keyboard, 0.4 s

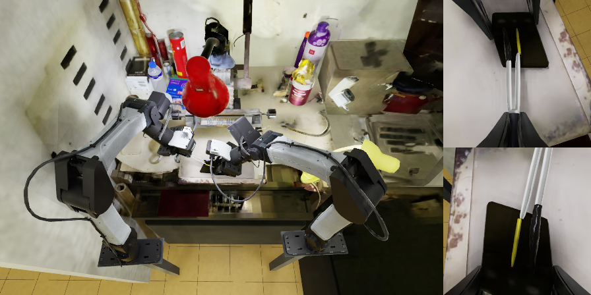R -27 731 381, -66 75 4, 8 2 100, 50. L -131 689 411, 57 81 -11, -34 11 -93, 8. Camera 855, -2 85 53, 100 2 0

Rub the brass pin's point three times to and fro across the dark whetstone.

R> f1 x43 L> d10 s1 x8
